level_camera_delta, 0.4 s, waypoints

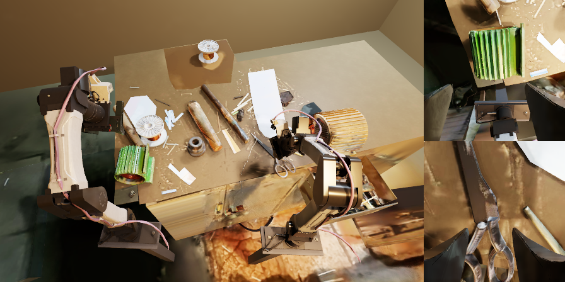R 307 870 500, -22 85 48, 88 -3 47, 52. L -354 609 437, 2 89 45, 100 -1 -3, 87. Camera 1064, 0 84 54, 100 0 0

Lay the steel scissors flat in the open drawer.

R495524499497500501499 L500500500500500500500
